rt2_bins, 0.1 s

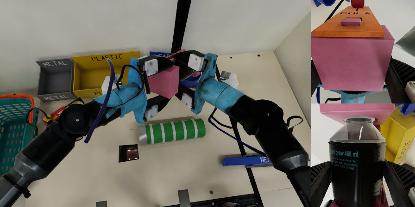R 400 -143 273, 77 54 -33, -47 14 -87, 70. L 358 -106 298, 48 -81 -33, 52 -4 86, 76. Camera 114 -36 706, 41 -7 -91, -13 -99 2

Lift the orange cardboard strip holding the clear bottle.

0 128 128 128 128 128 128 170 128 128 128 128 128 128 156
